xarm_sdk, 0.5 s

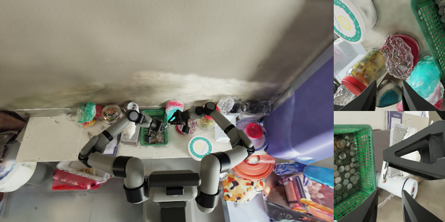R 390 -18 285, -12 82 -56, 2 57 82, 26. L 363 35 254, 4 -57 -82, 50 72 -48, 26. Camera -90 35 1350, 46 -3 -89, -4 -100 1
right.set_servo_cartesian([390.3, -17.6, 285.4, 124.5, -4.6, -175.2])
right.set_gripper_position(244)
left.set_servo_cartesian([362.5, 34.9, 253.6, -149.6, 18.6, 155.6])
left.set_gripper_position(247)

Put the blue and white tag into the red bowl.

right.set_servo_cartesian([390.3, -12.9, 277.4, 124.7, -5.1, -175.5])
right.set_gripper_position(185)
left.set_servo_cartesian([364.5, 34.9, 256.6, -150.0, 19.1, 155.6])
left.set_gripper_position(225)
